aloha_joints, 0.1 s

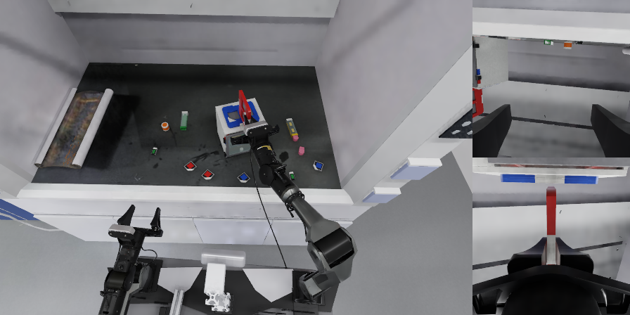R joints 32 96 -74 33 -19 -32, 472 -52 257, 93 36 -2, -36 93 -2, 9. L joints -4 0 3 -1 8 -3, 187 282 90, 99 -8 -8, 7 100 -7, 86. Camera -86 -37 940, 51 2 -86, 6 -100 1
[-0.062, -0.005, 0.047, -0.016, 0.135, -0.055, 1.00, 0.565, 1.680, -1.283, 0.577, -0.331, -0.551, 0.10]

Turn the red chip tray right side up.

[-0.062, -0.005, 0.047, -0.016, 0.135, -0.055, 1.00, 0.542, 1.674, -1.286, 0.386, -0.345, 0.170, 0.00]
